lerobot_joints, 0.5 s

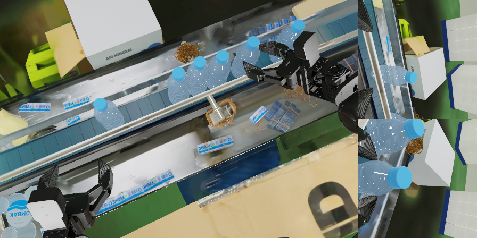R joints 10 -41 -18 -124 -39 53 16, 502 -340 194, 79 30 -54, 36 -93 0, 61. L joints 2 43 12 -149 96 67 51, 420 181 283, 80 -26 -54, -31 -95 0, 90. Camera 227 24 989, 24 -12 -96, -45 -89 0
{"right_j1.pos": 9.7, "right_j2.pos": -40.7, "right_j3.pos": -18.3, "right_j4.pos": -123.7, "right_j5.pos": -38.8, "right_j6.pos": 53.4, "right_j7.pos": 16.1, "right_grip.pos": 65, "left_j1.pos": 1.9, "left_j2.pos": 42.8, "left_j3.pos": 12.2, "left_j4.pos": -149.1, "left_j5.pos": 95.7, "left_j6.pos": 67.1, "left_j7.pos": 50.7, "left_grip.pos": 96}

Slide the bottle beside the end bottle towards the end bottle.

{"right_j1.pos": 10.9, "right_j2.pos": -39.8, "right_j3.pos": -20.5, "right_j4.pos": -124.3, "right_j5.pos": -39.1, "right_j6.pos": 54.6, "right_j7.pos": 14.5, "right_grip.pos": 47, "left_j1.pos": 1.9, "left_j2.pos": 42.8, "left_j3.pos": 12.2, "left_j4.pos": -149.1, "left_j5.pos": 95.7, "left_j6.pos": 67.1, "left_j7.pos": 50.7, "left_grip.pos": 95}
